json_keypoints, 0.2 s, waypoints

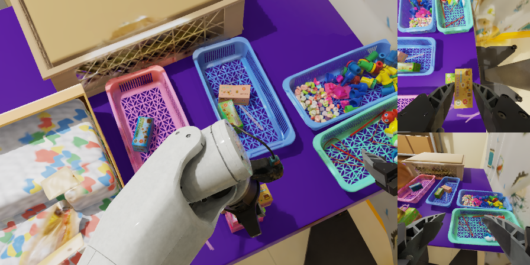R 262 -209 173, 81 12 -58, 15 -99 1, 79. L 269 29 113, 1 -34 -94, -100 0 -1, 31. Camera 66 187 869, 42 -14 -90, -33 -94 -1
{"right": {"points": [165.5, -223.0, 243.2, 254.7, -160.2, 173.0, 269.6, -257.8, 174.0]}, "left": {"points": [268.2, 70.2, 225.7, 243.6, 29.2, 112.8, 294.6, 29.3, 113.1]}}

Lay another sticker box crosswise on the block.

{"left": {"points": [267.6, 73.7, 220.7, 244.0, 32.9, 107.8, 291.2, 33.3, 107.7]}}
